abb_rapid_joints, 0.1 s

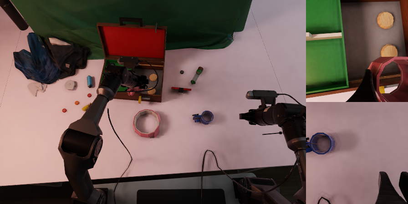R joints -8 68 -51 2 61 -4, 243 -325 169, 30 -3 -95, -11 -99 0, 20. L joints -17 113 -94 -8 52 -1, 450 111 133, 35 -25 -91, -26 -95 16, 56. Camera -2 56 903, 42 -1 -91, -7 -100 -2
T_ROB_R: MoveAbsJ [-8.1,67.7,-50.7,2.2,60.8,-4.5], vmax, fine, tool0;
T_ROB_R: g_MoveTo 19.8;
T_ROB_L: MoveAbsJ [-16.7,113.1,-94.2,-8.3,51.6,-1.1], vmax, fine, tool0;
T_ROB_L: g_MoveTo 56.4;

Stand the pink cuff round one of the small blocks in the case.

T_ROB_L: MoveAbsJ [-18.6,120.6,-105.1,-13.6,56.3,11.2], vmax, fine, tool0;
T_ROB_L: g_MoveTo 49.5;
